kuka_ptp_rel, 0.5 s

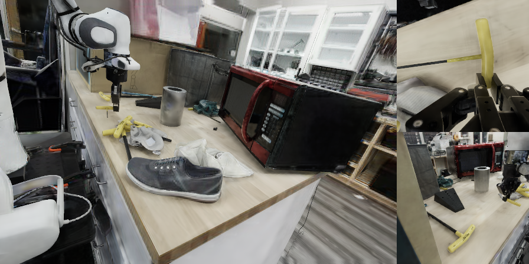R joints 12 -12 10 -162 8 151 33, 354 137 44, 2 5 -100, 35 94 5, 13. Camera 129 -654 313, 61 70 -38, 79 -59 19

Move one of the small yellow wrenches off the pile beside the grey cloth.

PTP_REL {A1 0.10, A2 2.12, A3 -0.33, A4 0.09, A5 0.42, A6 1.77, A7 -0.54}
GRIP(0.3)
